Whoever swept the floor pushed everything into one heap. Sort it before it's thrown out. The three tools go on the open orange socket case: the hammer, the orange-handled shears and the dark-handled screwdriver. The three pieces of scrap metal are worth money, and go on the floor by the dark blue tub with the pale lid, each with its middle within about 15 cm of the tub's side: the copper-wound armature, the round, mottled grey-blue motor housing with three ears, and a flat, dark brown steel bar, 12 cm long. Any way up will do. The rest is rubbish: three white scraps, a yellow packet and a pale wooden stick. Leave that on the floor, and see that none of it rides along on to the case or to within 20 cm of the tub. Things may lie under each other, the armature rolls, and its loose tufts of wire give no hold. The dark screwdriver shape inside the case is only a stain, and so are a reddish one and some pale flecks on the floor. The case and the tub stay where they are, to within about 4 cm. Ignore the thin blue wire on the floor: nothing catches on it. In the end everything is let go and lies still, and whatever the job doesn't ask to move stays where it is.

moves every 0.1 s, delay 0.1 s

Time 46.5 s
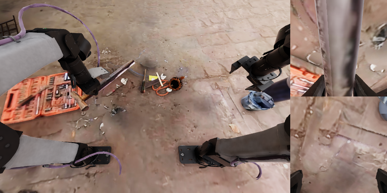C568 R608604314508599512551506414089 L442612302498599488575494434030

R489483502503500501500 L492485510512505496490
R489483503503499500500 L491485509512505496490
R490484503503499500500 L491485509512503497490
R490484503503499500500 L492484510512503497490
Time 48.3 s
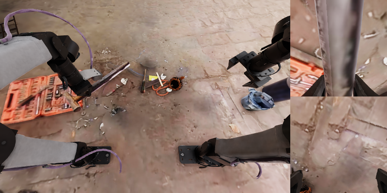C568 R604599316507599514551509414089 L435614302498599489571493430030

L502483510511501497490
L502483510511501497490
L501483510511501498490
R490503501 L488484509511502497490
R480504502498499501500 L474485508511503497490
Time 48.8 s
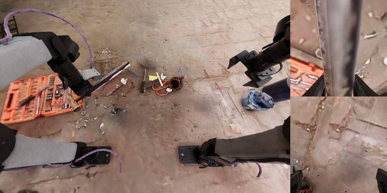C568 R603599316507599515551509415089 L434614302498599489571493430030

R472506503497498501500 L463486507511504497490
R469509501496499501500 L460488507511506498490
R470511498496500501500 L462489507511508498490
R472512496495501501500 L462490508510509498490
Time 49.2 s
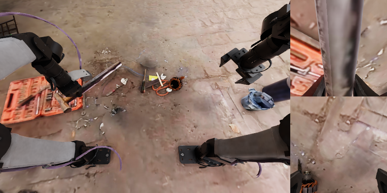C568 R594599319505599515555509417089 L423614301500600490572493431030

R473511496495501500500 L461491508509509499490
R474511497495501500500 L460491510509509499490
R473512497494501500500 L459489512510510500490
R474513496494501500500 L457487514511509500490
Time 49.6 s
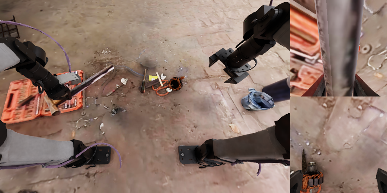C568 R583600320503599513556509418089 L410616298502599489570491429030

R475514496494501500500 L456487514511509500490
R475516496493501499500 L456488512510509500490
R475518496492501499500 L457488511510509501490
R474519497492501499500 L457487509509509501490
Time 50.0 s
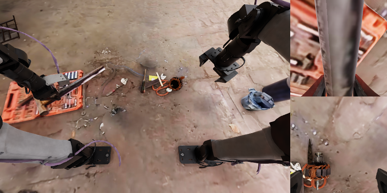C568 R573601321502599512558509419089 L397618299502600491567491426030

R475521498491501499500 L457487509509509501490
R476520499492501499500 L456487509509509501490
R476518500492501499500 L457487507508508501490
R476515501494501499500 L457486506508508501490
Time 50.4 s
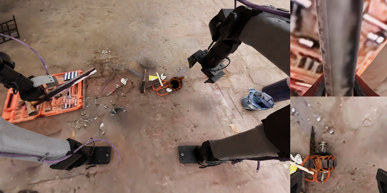C568 R563604321500600507560506420089 L383620298502600492563492423030

R475514502494500499500 L458485505507508501490
R474514502494500499500 L459485503507508501490
R477516502494501499500 L462484501506508500490
R480517501494501499500 L468484500505507500490
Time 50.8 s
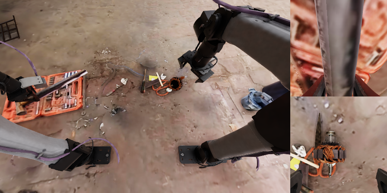C568 R553606322500600505561504421089 L369621299501600494560494420030

R485517500494501499500 L475483501505507500490
R491514500495501499500 L486482501505506500490
R495515500496501499500 L490481501505505499490
R498516500496501499500 L491480501505504499490
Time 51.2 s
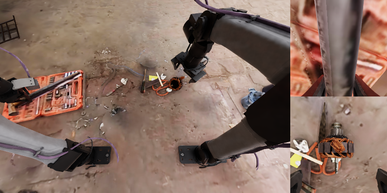C568 R548608323500600503562502421089 L360623298500600494557494418030

R498518500496501499500 L489481502505503499490
R498519500496500499500 L488481502505503500490
R498520499496500499500 L490481501505503500490
R498520498496500499500 L492480501505503500490
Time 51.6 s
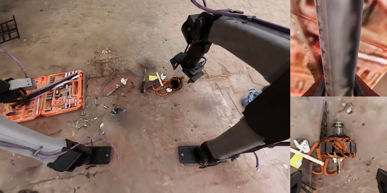C568 R547609324500600503561503421089 L357623298501600493555494417030

R498521497495500499500 L492480500505502500490
R499522496495500499500 L492480500505502500490
R500521496495500499500 L494480501505502500490
R501519495495500498500 L497480501505502500490
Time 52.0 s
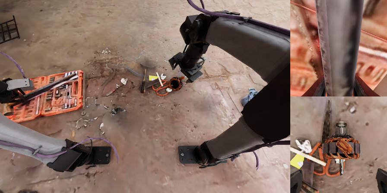C568 R546610324499600503561503421089 L354623298501600493554494416030

R501517495495500498500 L500479501505501500490
R502517495495500498500 L501479501505501500490
R502517495495500498500 L501479501505501500490
R503517495495500498500 L500479501505501500490
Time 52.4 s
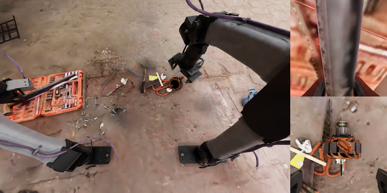C568 R545611324499600504561504421089 L354623298501600493554493416030

R503517495495500498500 L500479501505501500490
R503517494494500498500 L500479501505501500490
R503517494494500498500 L500479502505501500490
R503517494494500498500 L500479502505501500490
R503516494495500498500 L500481502505501500490
R503515494495500498500 L501483502505501500490
R503513495495500498500 L501483502505501500490
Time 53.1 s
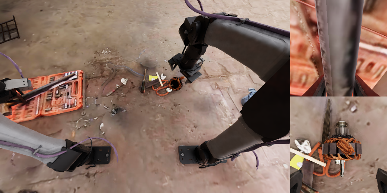C568 R545612324499600503561503421089 L353622298501600493554494416030

R502511496496500499500 L501483503505500500490
R502510497497500499500 L501483503505500500490
R502509497497500499500 L501483503505500500490
R502509497497500499500 L501483503505500500490
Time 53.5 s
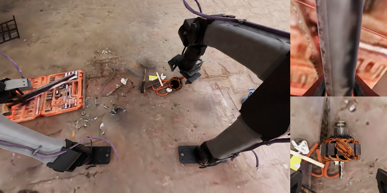C568 R545613324499600501561502421089 L353622298502600493553493416030

R502509497497500499500 L501483503505500500490
R502509497497500499500 L501484503505500500490
R502509497497500499500 L501484503505500501490
R502508497 L501484503505500501490
R502506497 L501484503505500500490
R502503499 L501484503505500501490
L501484503505500501490
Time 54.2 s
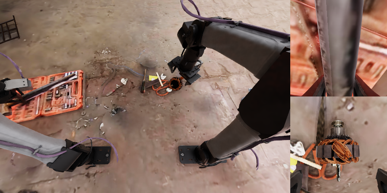C568 R546615323500600499561499421089 L353622298502600493553493416030

L501484503505500501490
L501484503505500501490
R501511500 L501491503505500500490
R500522501 L501499503505500500490
R499529501 L501505503505500501490
R499527504 L501509503505501501490
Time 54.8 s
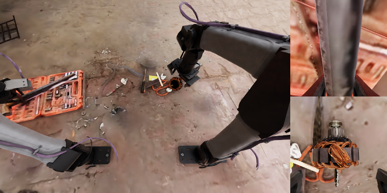C568 R546619322500600497561498421089 L354623298502600494554493416030

R498521506 L500507503505501501490
R498511507503500500500 L498500505505501502490
R498509506503500500500 L497498506505500502490
R498508505 L498499505505500501490
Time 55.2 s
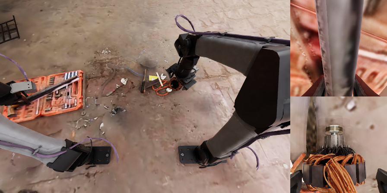C568 R546626322500600497561498421089 L354627297502600494553494416030

R499510503 L500501504504500501490
R499510502 L501502503504500500490
R499510502 L501503502503500500490
R499509502 L501502503503500500490
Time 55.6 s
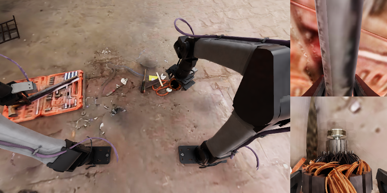C568 R546629323500600498561498421089 L354629298502600495554495416030

R499508502 L500503503503500501490
R499505502 L500503503503500501490
R499503501 L500503503
L500503503
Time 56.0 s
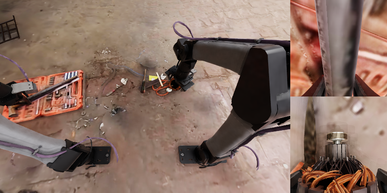C568 R546631323500600498561499421089 L354629298502600495554495416030

L500503503
L500503503
L500503503
L500503503
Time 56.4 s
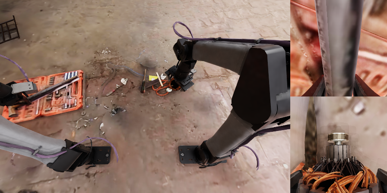C568 R546631323500600499561499421089 L354629298501600496554497416030

L500503503
L500503503
L500503503
L500503503
L501503502
L501503502
R500499500500500500460 L502503501501500499526
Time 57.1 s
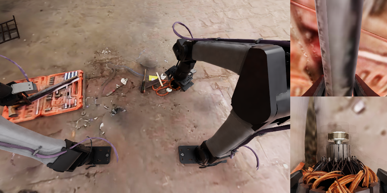C568 R545631323500600499561499421089 L354629297500600497554497416030

R500499500500500500460 L502503501500500499526
R500499500500500500460 L502503501500500499523
R500500500500500500460 L501501495496500500500
R500499500500500500460 L500501491494500500500
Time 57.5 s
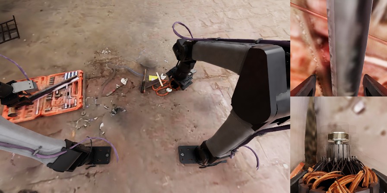C568 R545631323500600499561499421073 L354629301501600503554502416055

L500501490493500500500
L500501489493500500500
L500501489493500501500
L500501489493501501500
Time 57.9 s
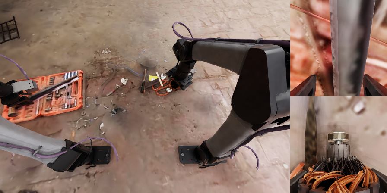C568 R545631323500600499561499421073 L354629301502600504554503416055

L499501488493500501500
L500501488492500501500
L500501488492500501500
L500501488492500501500
R499490502501500500490 L499487488492500501500
R499480504502500500490 L499473488492500501500
R499470505503500501490 L502460489492500501500
